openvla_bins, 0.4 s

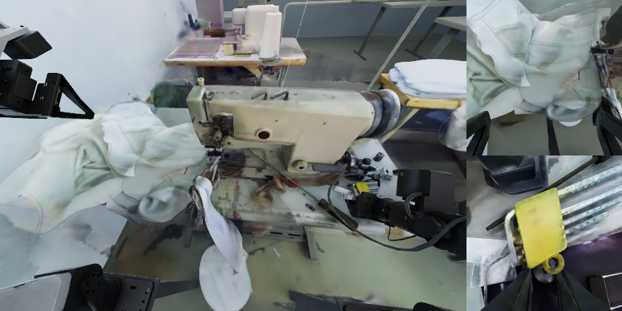R 404 148 467, 23 11 97, 94 24 -25, 26. L -322 -81 282, 9 16 98, 99 4 -10, 98. Camera 476, -5 -63 -78

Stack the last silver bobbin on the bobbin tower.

128 129 128 127 128 128 36 128 128 128 128 128 128 255
